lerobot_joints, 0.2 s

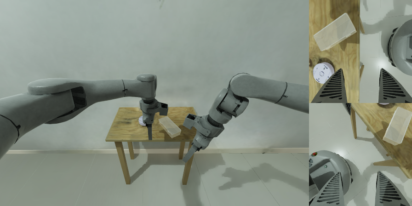R joints 20 -61 -74 -122 96 -78 -16, 442 -140 116, 15 21 -97, 82 -57 0, 101. L joints -31 23 92 -86 -4 63 -67, 592 59 117, 16 0 -99, -99 0 -16, 104. Base. Camera 46 27 658, 84 1 -54, 0 -100 -1
{"right_j1.pos": 20.2, "right_j2.pos": -61.4, "right_j3.pos": -73.8, "right_j4.pos": -121.5, "right_j5.pos": 96.2, "right_j6.pos": -78.1, "right_j7.pos": -15.7, "right_grip.pos": 84, "left_j1.pos": -31.1, "left_j2.pos": 22.9, "left_j3.pos": 92.0, "left_j4.pos": -85.6, "left_j5.pos": -4.3, "left_j6.pos": 62.6, "left_j7.pos": -67.2, "left_grip.pos": 87, "forward.pos": 0.0, "left.pos": 0.0, "turn_left.pos": 0.0}

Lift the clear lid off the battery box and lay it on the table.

{"right_j1.pos": 20.2, "right_j2.pos": -61.4, "right_j3.pos": -73.7, "right_j4.pos": -121.5, "right_j5.pos": 96.2, "right_j6.pos": -78.1, "right_j7.pos": -15.7, "right_grip.pos": 85, "left_j1.pos": -31.1, "left_j2.pos": 22.9, "left_j3.pos": 92.0, "left_j4.pos": -85.6, "left_j5.pos": -4.3, "left_j6.pos": 62.6, "left_j7.pos": -67.2, "left_grip.pos": 87, "forward.pos": 10.0, "left.pos": 0.7, "turn_left.pos": 0.0}
